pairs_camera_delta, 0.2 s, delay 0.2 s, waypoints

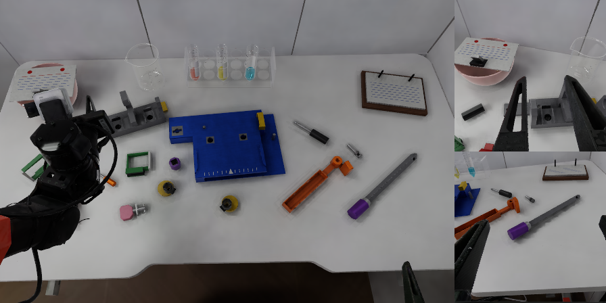R 346 193 519, 0 -86 50, 100 2 4, 94. L -277 -89 595, -28 -78 56, 96 -27 10, 31. Camera 696, 0 -46 -89

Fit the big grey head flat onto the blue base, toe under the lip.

L: position x=+24 y=-13 z=+55 rotation rx=-1.7 ry=-0.5 rz=+0.2 grip=-1
